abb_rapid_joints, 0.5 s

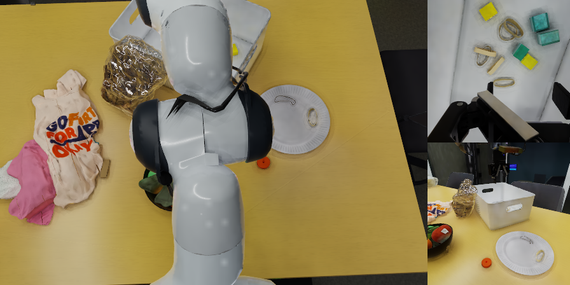R joints -7 35 5 -66 -4 101 -69, 729 -52 214, -1 -3 -100, -92 40 -1, 70. Camera -2 -5 1014, 40 -5 -92, -14 -99 0
MoveAbsJ [-7.0,34.9,4.9,-65.6,-3.5,101.1,-69.5], vmax, fine, tool0;
g_MoveTo 70.1;

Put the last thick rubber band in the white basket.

MoveAbsJ [-15.5,12.3,-0.4,-101.1,-1.6,116.0,-66.6], vmax, fine, tool0;
g_MoveTo 70.3;
